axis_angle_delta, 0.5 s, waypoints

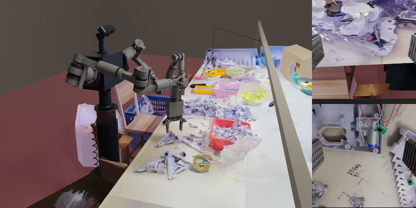R 484 -109 78, -1 0 -100, 76 65 0, 78. L 381 436 113, 2 2 -100, -1 -100 -2, 81. Camera 932 -1679 848, -32 88 -34, 94 34 0

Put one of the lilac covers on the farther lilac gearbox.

right position: -6.2 -7.5 7.7; rotation: -0.99 -0.02 0.10 0.6; gripper: 8.1
left position: 0.0 0.0 0.0; rotation: 0.95 0.15 -0.29 0.1
